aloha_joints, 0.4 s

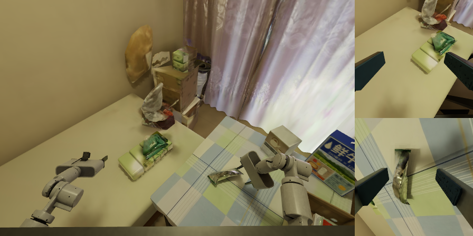R joints -83 94 110 -84 4 74 49, 470 -348 103, 29 8 -95, -89 -34 -30, 74. L joints -82 -89 105 -98 20 43 -21, 530 420 187, 76 1 -65, -1 -100 -4, 94. Torso joints 425. Base. Camera 57 -2 948, 71 0 -71, 0 -100 0
[-1.424, -1.560, 1.833, -1.709, 0.342, 0.744, -0.370, 1.00, -1.453, 1.644, 1.923, -1.461, 0.067, 1.295, 0.849, 0.79, 0.425, 0.000, 0.000, 0.000]

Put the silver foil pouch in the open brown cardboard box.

[-1.424, -1.560, 1.833, -1.709, 0.342, 0.744, -0.370, 1.00, -1.439, 1.734, 1.863, -1.407, 0.015, 1.200, 0.936, 0.79, 0.425, 0.000, 0.000, 0.005]
